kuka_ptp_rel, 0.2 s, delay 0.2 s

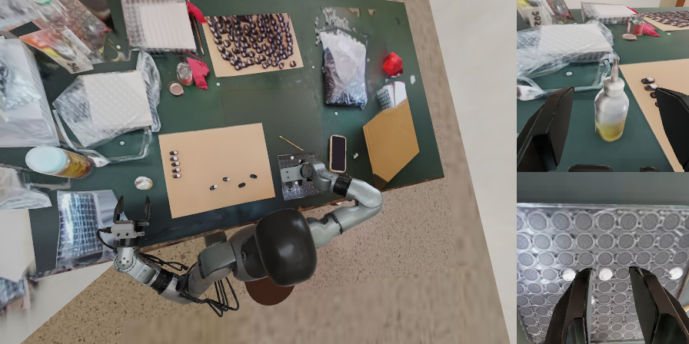R joints -110 -93 118 -38 32 40 43, 191 -225 44, 1 -1 -100, 100 -2 1, 26. L joints 22 30 57 -15 -43 17 -55, 191 341 120, 97 -20 -14, -20 -98 2, 61. Camera 176 168 847, 5 -29 -95, -17 -95 28

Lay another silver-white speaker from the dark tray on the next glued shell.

R: PTP_REL {A1 1.94, A2 1.12, A3 0.71, A4 1.68, A5 -0.08, A6 -1.56, A7 -2.09}
R: GRIP(27.0)
L: GRIP(61.7)
